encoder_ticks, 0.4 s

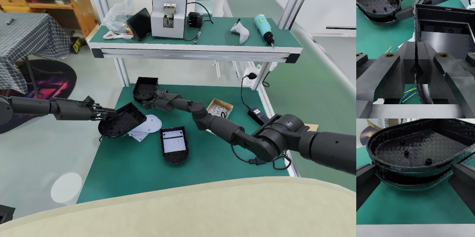R joints -44 105 64 -19 90 13 -87, 778 44 43, 71 56 -43, 62 -78 1, 78. L joints -117 -75 117 -108 -47 78 15, 609 194 141, 39 -64 -66, -83 -56 6, 2. Torso joints 161. Base. Head -8 51. Camera 117 -8 668, 62 -9 -78, -15 -99 0
1548,3237,2780,1836,3070,2197,1060,78,717,1198,3376,820,1514,2932,2214,2,161,0,0,2048,1956,2627

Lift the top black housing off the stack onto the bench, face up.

1548,3237,2780,1836,3070,2197,1060,78,748,1224,3353,874,1388,2957,2408,0,161,0,0,2048,1958,2627
